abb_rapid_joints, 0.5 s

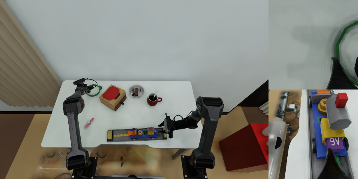R joints -5 126 -31 -87 -50 -10, 228 -149 93, 3 76 -65, 100 -1 3, 38. L joints 13 151 -111 14 23 -26, 570 440 56, 46 21 -86, 43 -90 1, 26. Camera -110 18 1065, 57 1 -82, 0 -100 -1
T_ROB_R: MoveAbsJ [-5.3,126.5,-31.3,-87.5,-49.8,-9.6], vmax, fine, tool0;
T_ROB_R: g_MoveTo 37.9;
T_ROB_L: MoveAbsJ [12.8,150.8,-111.3,14.2,23.4,-25.8], vmax, fine, tool0;
T_ROB_L: g_MoveTo 25.9;

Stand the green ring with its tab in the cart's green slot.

T_ROB_R: g_MoveTo 38.4;
T_ROB_L: MoveAbsJ [12.9,155.6,-116.5,13.9,24.2,-25.4], vmax, fine, tool0;
T_ROB_L: g_MoveTo 24.9;
